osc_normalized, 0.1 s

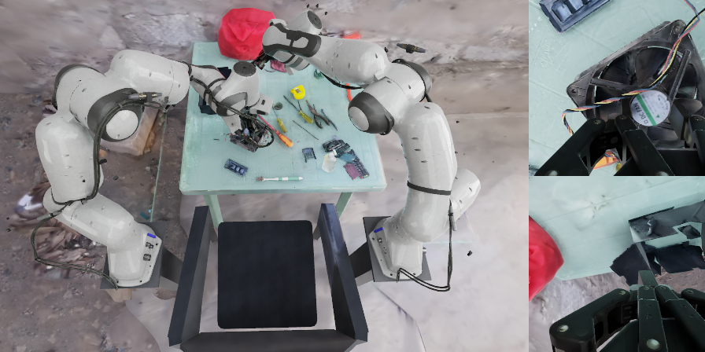R 677 29 197, 24 60 -77, -93 37 0, 0. L 419 54 98, 2 1 -100, 88 47 2, 44. Camera -287 9 1135, 44 -1 -90, -2 -100 0

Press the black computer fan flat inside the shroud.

[0.000, 0.000, 0.000, 0.000, 0.000, 0.000, 1.00, 0.071, 0.051, 0.027, 0.001, 0.001, 0.050, 0.92]
